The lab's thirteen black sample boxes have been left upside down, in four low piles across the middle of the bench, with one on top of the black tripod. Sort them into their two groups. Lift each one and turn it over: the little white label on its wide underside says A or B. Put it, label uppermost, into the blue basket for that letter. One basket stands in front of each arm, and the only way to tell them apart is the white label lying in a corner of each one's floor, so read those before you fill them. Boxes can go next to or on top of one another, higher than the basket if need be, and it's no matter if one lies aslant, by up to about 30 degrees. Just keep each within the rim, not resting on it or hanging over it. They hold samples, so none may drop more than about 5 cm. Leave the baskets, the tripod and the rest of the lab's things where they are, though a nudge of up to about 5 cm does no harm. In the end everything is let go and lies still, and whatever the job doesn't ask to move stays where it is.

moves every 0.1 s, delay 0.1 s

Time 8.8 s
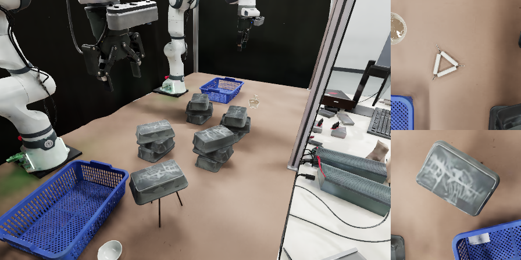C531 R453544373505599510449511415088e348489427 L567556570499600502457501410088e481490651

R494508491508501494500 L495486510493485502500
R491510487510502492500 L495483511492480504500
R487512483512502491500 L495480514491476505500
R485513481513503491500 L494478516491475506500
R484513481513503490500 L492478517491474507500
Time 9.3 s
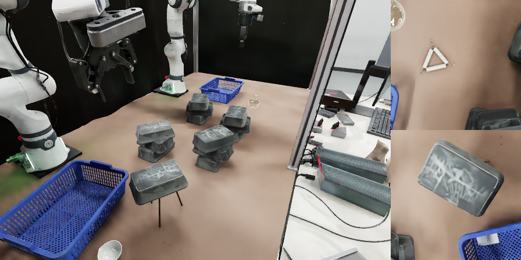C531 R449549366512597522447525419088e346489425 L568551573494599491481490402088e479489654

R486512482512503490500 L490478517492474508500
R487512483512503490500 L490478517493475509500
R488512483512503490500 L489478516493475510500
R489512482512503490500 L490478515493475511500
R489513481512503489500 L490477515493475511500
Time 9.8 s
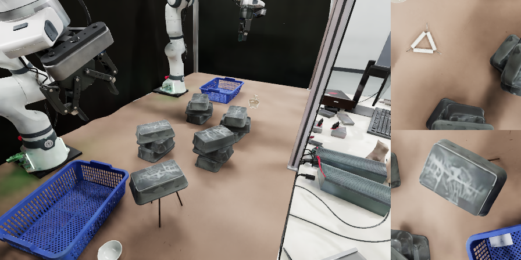C531 R442554358523591535446542427088e345490422 L568544577487597478515480403088e476488657

R489513481512503489500 L491477515494475512500
R489513481512503490500 L491476514494475512500
R488512482512503490500 L491476513494476513500
R489511482512503490500 L491475513494476514500
R489510482512503489500 L492474513494477515500
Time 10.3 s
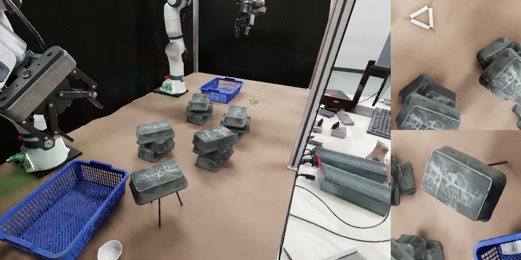C531 R437559350534583544448555435088e346491417 L567539582481593468545479413088e475488659

R488510482512503489500 L493474512495477515500
R488510481512503489500 L493474512495477515500
R488510481512503489500 L493473511495478516500
R490509482511502489500 L493474511496479516500
R492507483509502490500 L493476510497482514500
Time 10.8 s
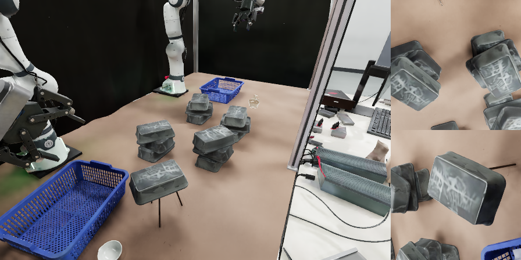C531 R430566342546571553452570448088e348493411 L567531587474586455573487433088e475488661

R495504485508501491500 L493479508497485512500
R499499490505500493500 L493483504498490508500
R501497491504500494500 L493485504498492507500
R502495492504500494500 L493486503498493507500
R501495491504500494500 L493485504498493507500
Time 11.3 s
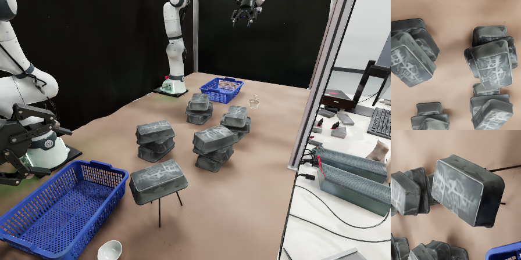C531 R427568339551565556455576453088e349495406 L566528588472582451582494443088e475488661

R499496490504500494500 L494485504498493507500
R499498489504500494500 L495485504498493507500
R499498489504501494500 L495485504498493507500
R501497491503500495500 L495487503498495505500
R502496493502500496500 L495489502498497504500
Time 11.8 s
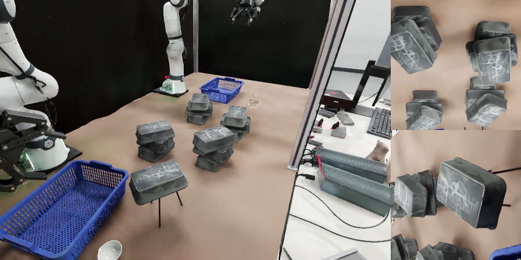C531 R425570336554561558457579457088e349496404 L566526590470580448586499449088e476488662

R504494495501499496500 L495490501498498502500
R505492496501499497500 L495491500
R504492497501499497500 L495491500
R504493497501499497500 L495491500
R503495497 L495492501
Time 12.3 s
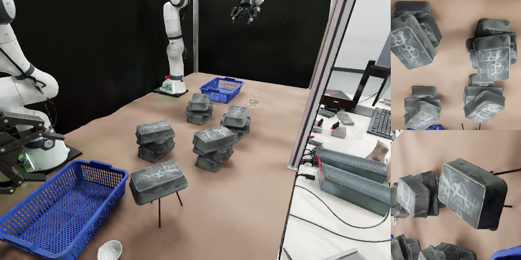C531 R426569336555560559458580457088e350497403 L566525589470579447587500450088e475488662

R502498497 L496494501
R501499498 L497497501
hold
hold
L500502500
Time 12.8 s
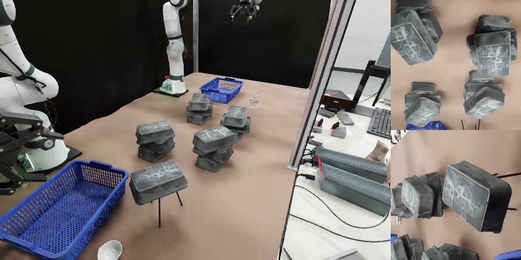C531 R427568335555559559460581457088e350497402 L565523590470579446587500451088e475488662

L500502500
L500502500
L500502500
L500502500
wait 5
R505513505502500498500
R510527508505500495500
R514539511507500494500
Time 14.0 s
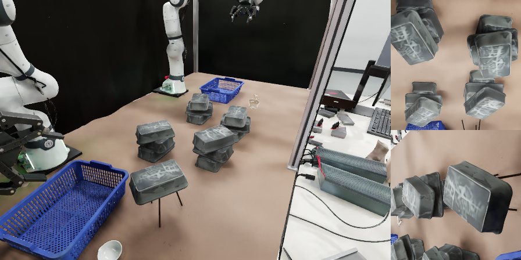C531 R428569335556557560461582458088e351498401 L565524590470579446587500451088e475488662

R516550513508499493500
R518554513508499493500
R519552512507499494500
R519550511507500494500
R519548511507500494500
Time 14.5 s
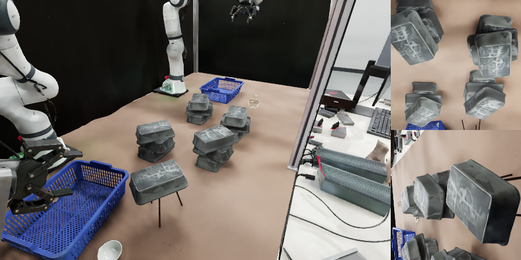C531 R433586340560545567470589467088e356504395 L565524590470579446587500451088e475488662

R518547511507501493500
R518548511507501493500
R517548511507500493500
R517548511507500494500
R519546513507500494500
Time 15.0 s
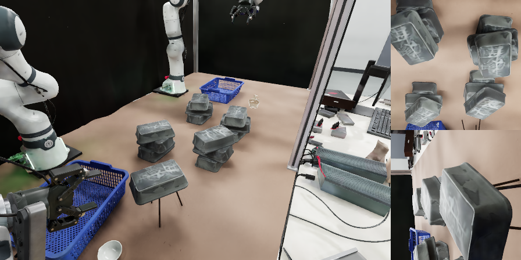C531 R440604345563531571479595477088e363513386 L565524590470579446587500451088e475488662

R521545515507500494500
R520540514506499494500
R524534518505499496500
R528528522504499497500
R524519518502499498500
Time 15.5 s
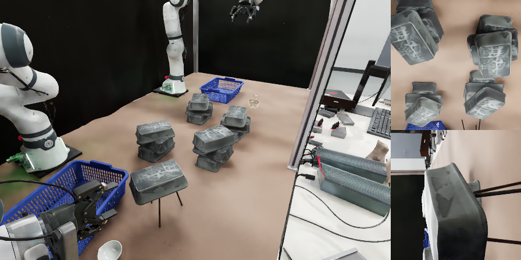C531 R447616351565521573485598484088e367520382 L565524590470579446587500451088e475488662

R524514520
R523511520
R522510521
R516509518
R513510518
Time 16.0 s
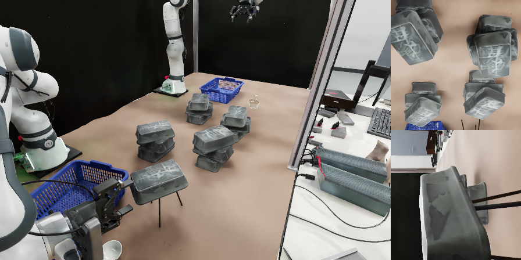C531 R455618358564520574488598485088e370522382 L565524590470579446587500451088e475488662

R510509516
R509509516
R508508516
R508508516
R508507515
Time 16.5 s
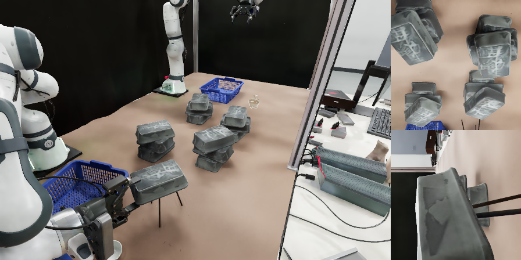C531 R459619361564519575487598485088e372522383 L565524590470579446587500451088e475488662

R507507515
R507507515
R505506513
R503505511
R501505509
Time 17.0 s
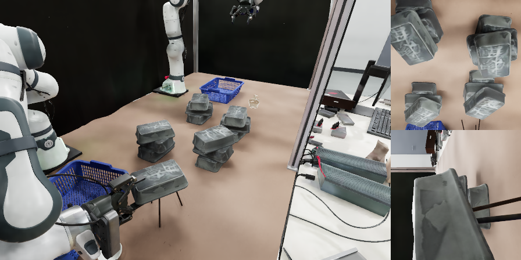C531 R461620363564520575487598485088e373522384 L565524590470579446587500451088e475488662

R500504508
R500503508
R500500506
R500497504
R499496501
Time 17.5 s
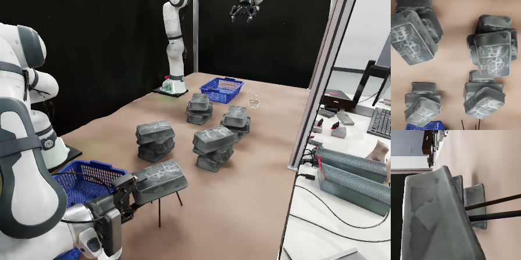C531 R461621365564521574486598485088e373522384 L565524590470579446587500451088e475488662

R499497499
hold
hold
R500502499
R500502499
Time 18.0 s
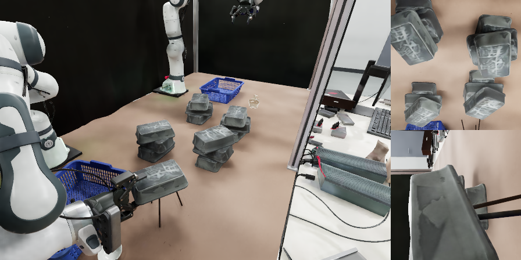C531 R461620365564521573486598484088e372520385 L565524590470579446587500451088e474488662

R500502499
R500502499
R500502499
R500502499
R500502499
R500498499501500500460 L492508495497503498500
R500495499501500500460 L484516489494506495500
R500491499501500500460 L476524485492508493500
R501487500501500500460 L470528483491509492500
R501483500501500500460 L466528482490509491500
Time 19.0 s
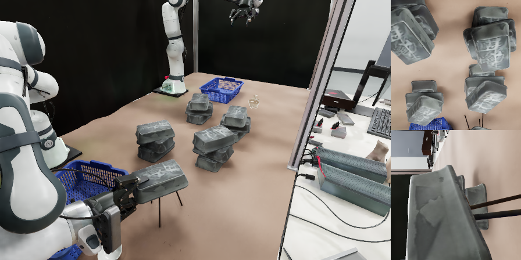C531 R461619365565520574487598484053e372520386 L561530585470576442582489443088e469487663

R500483499500500501460 L465528483490509491500
R500472500500500502460 L468525486491508491500
R499461501501501502460 L471522488492507492500
R498453503501501502460 L474519489493506492500
R499447510502501504460 L476517488493505492500
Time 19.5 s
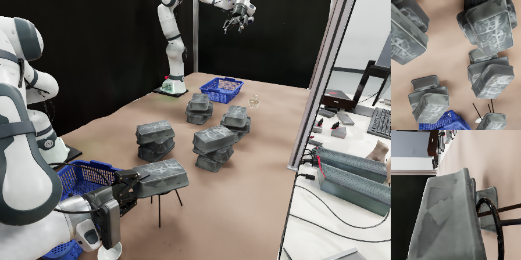C531 R462610364565520573487598484048e369515389 L552539580471571436574474437088e459487664

R501444517504501506460 L477517487493505492500
R502446523505501507490 L477516487494505492500
R506454533506502509490 L477516488494505492500
R510463541508503512490 L477516488494505492500
R513471544509504513490 L477515488494505492500
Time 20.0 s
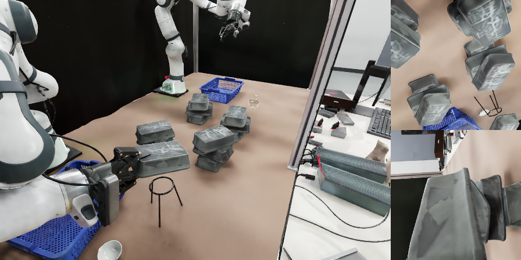C531 R464595370565521573480597490048e366507396 L546545576473569433567463436088e453488665

R516478547510505514490 L477515488494505492500
R516483548510506515490 L477515487493506492500
R516485547510506515490 L477514487493505492500
R516486547510507515490 L477514487493505491500
R516485547511507515490 L477514488494505491500
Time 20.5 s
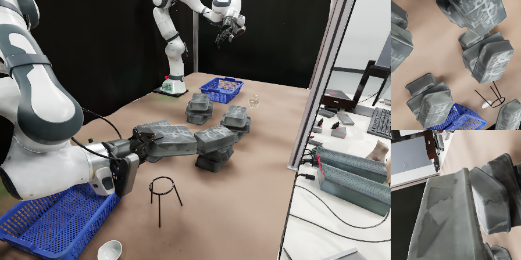C531 R472591389565525572460592504048e363500407 L539553571474565428558451435088e448488667

R516485546511507514490 L477514488494505491500
R516484546511507514490 L476513488494505491500
R516484546510507514490 L477513488494505491500
R516484545510507514490 L477513488494505491500
R516484546510507514490 L477513487494505490500
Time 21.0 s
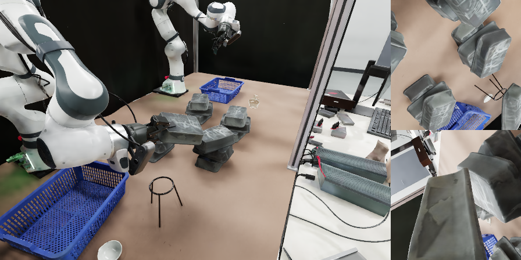C531 R479589404566527570447583518048e361496414 L533559568476562425549441436088e444489669

R516483546511507514490 L477513487494505490500
R516483545511507514490 L477512487494504490500
R516483545511507514490 L477512488494504490500
R516483545511507514490 L477511488494504490500
R516483544510507513490 L477511488494505490500
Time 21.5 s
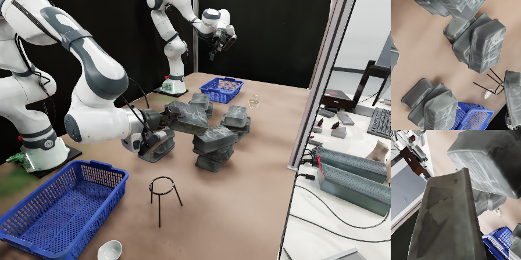C531 R487587422566530569434567535048e360494422 L526566563479558421537430439088e440490671

R517483545510507513490 L477511488494505490500
R517483545511507513490 L477511487494505490500
R517482545511507513490 L477510487494504490500
R517482545511507513490 L476510487495504490500
R518482544511508513490 L476510487495504490500
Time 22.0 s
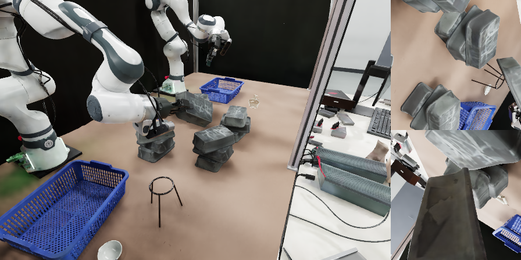C531 R493585439567533567427549548048e359493427 L520572559482554418526422443088e438491672

R519481543511508512490 L476509488495504490500
R521480544511508512490 L477509488494504489500
R524479544511508512490 L477509487494504489500
R525478543511508512490 L477509487494505489500
R527478544512508511490 L476509487495505490500
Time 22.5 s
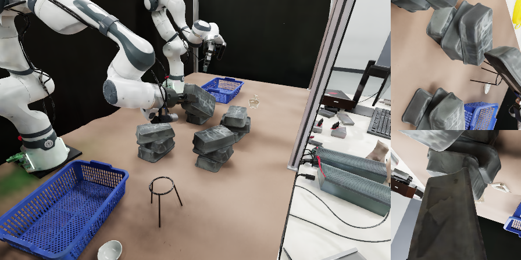C531 R499583455567536565426529561048e359492432 L514579555486550415513416448088e437492673

R527478544512508511490 L477509487495505490500
R527481541511507510490 L478508487495504490500
R524484531509505507490 L482505488496503492500
R524487526508505506490 L484504489497503494500
R524489522508505505490 L486502489497503495500
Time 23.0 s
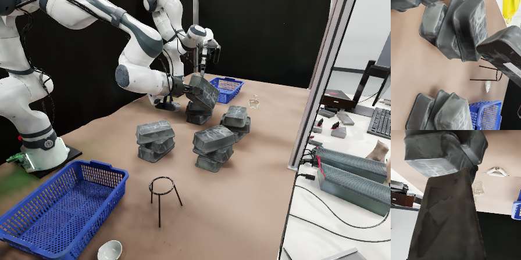C531 R503580468567538563428513568047e361492435 L509583553488548413503412452088e437492674

R524490520508505505490 L487501489497503495500
R523490520507504504490 L487501489497503496500
R522489518506503503490 L487501489498503496500
R521489516505503502490 L488501489498503497500
R520489515505503502490 L489500489498503498500
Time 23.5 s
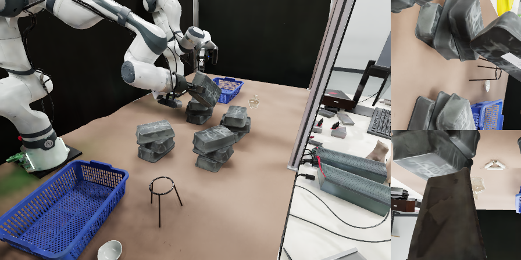C531 R506579473567539563430506571047e363493436 L507585552490546412498411454088e436492673

R519489514505503502490 L489500489498503498500
R518489514505502502490 L490501489499503498500
R518489514505502502490 L490501489499503498500
R517489511504502501490 L491500490
R516490509503501500490 L491500490
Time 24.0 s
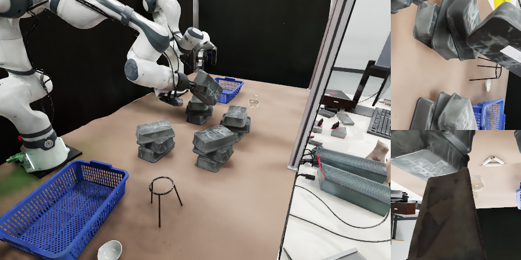C531 R507579476567539563432501573047e364494436 L506585552490546412495411455088e436492673

R515490507 L492499490
R514490506 L492499490
R513490505 L492499490
R513490505 L492499490
R512492505 L494499491
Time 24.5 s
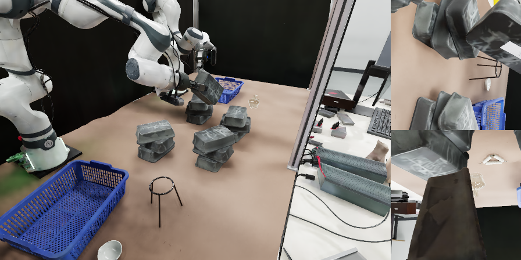C531 R509577477568538563432500573047e365494436 L504586551490545412494411455088e436492673

R509495504 L497499493
R505499502 L501498494
L502498496
L502499498
R498500499
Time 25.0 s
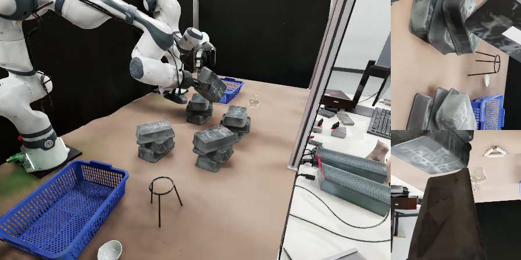C531 R511577478568537563432499573047e367495436 L504585549488545412494411455088e438491673

R498499499
R498499499
R498499500
R498499500
R498499500
R498499500
R498499500
R498499500
R498499500
R498499499506502504490 L505498496497501500500
R498500499513505508490 L509497491495502501500
R498501499519506511490 L511497485494503501500
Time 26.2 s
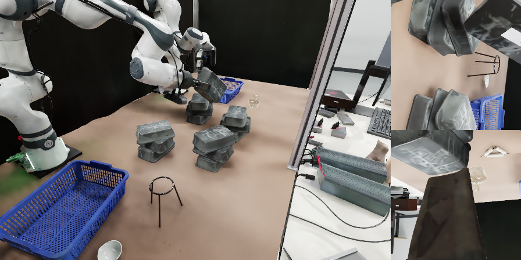C531 R511577478568537563435492575047e367495436 L505585549489544411493410457088e440491671

R498502499523506512490 L513498481493504502500
R498503498524506513490 L514500478492505503500
R498505497525506513490 L515500477492505504500
R499506497525505514490 L515501476492505504500
R500507498525505514490 L515500476492505504500
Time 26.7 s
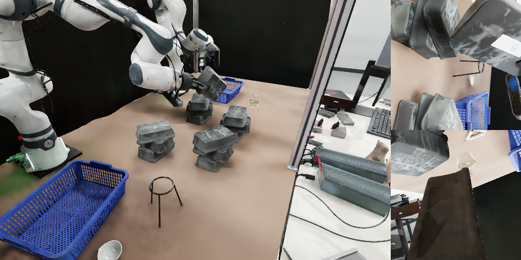C531 R511577478568531567444463574047e367495435 L510583544485537408492407464088e448489666

R501506498525505514490 L514499476492505504500
R501506498525505514490 L514499477492505503500
R501506498525504514490 L513499477492505503500
R500505498526503515490 L512499478492505503500
R501505498526503515490 L512498478492505504500
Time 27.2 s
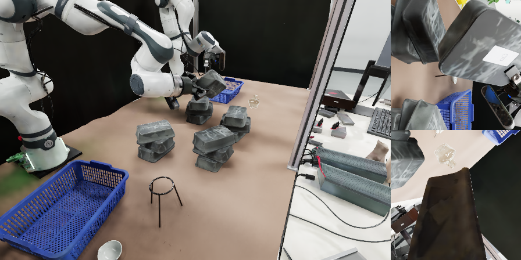C531 R511578477567523571458433562047e369496433 L515583537480528406492404473088e461487659

R501505498525503515490 L512498478492506504500
R501505498525503515490 L512498478492506504500
R501505499525502515490 L512499479492506503500
R500504499525502516490 L511500479493507503500
R500504498525501516490 L510500480493507503500
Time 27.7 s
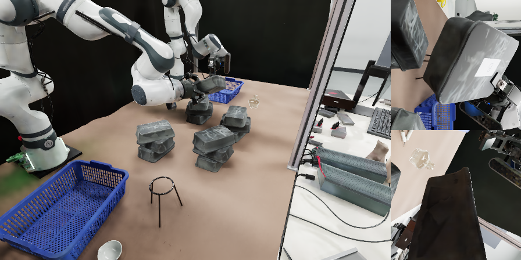C531 R511579477565516574476412540047e372498430 L521581530476518405494402482088e473488654

R501504498525501516490 L509500480493508503500
R501504498525501516490 L509500481493508503500
R502504499524501515490 L510499472491509504500
R502503499523500514490 L511499463490510505500
R502502499519500511490 L509500462491510504500
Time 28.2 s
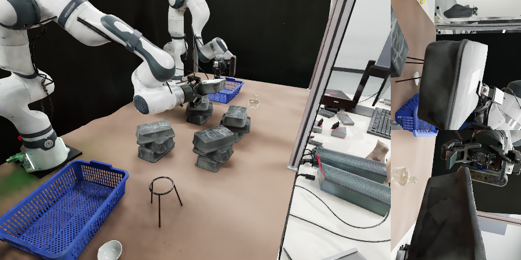C531 R510580477563508577498401512047e375500428 L527579521471507405497400494088e486493647

R503501498513500507490 L502502457493509503500
R504500498509500503490 L493503454495508503500
R504498499506500501490 L486501463496507502500
R504498500505500500490 L481500464498506501500
R504498500504501500490 L482500467499504500500
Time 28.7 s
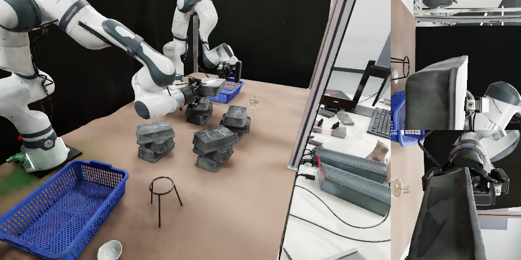C531 R510581477563506577503400506047e376501427 L527580508466500406500400500088e496498641

R504498499504501500490 L483499468500503500500
R504499499504500500490 L487499475
R503500498 L489499478
R503501499 L490499480
R502501500 L491499481
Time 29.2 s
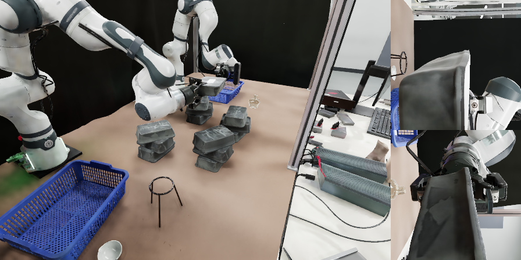C531 R511581476563503577503400502047e377502426 L524580501464501407499400500088e498500637

L490499481
L490499482
L491499483
L491499484
L491499484
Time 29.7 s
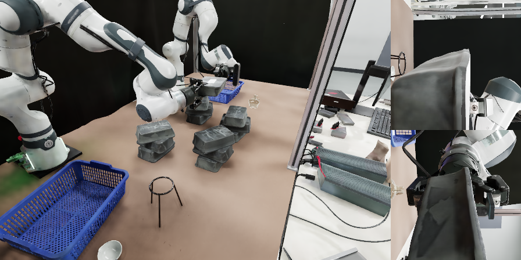C531 R511581477563503578502400502047e378502425 L523580497464501407499400500088e499501636

L492499486
L493499489
L494499491
L494499493
L494499493
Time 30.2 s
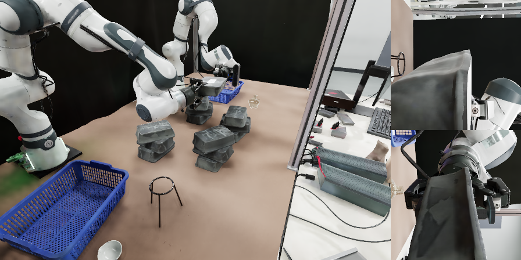C531 R511580477563503578502400502047e378502425 L522580496464501407499400500088e499502635

L494499493
L495499494
L497500495
L499500498
hold
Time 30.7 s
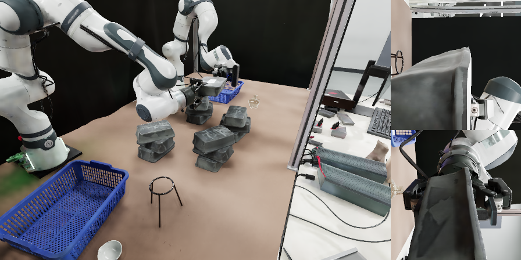C531 R511580477563503578502400502047e378502425 L521580494464500407500400500088e499502634

hold
L500499501500500500460
L500499501500500500460
L500499501500500500460
L500499501500500500460
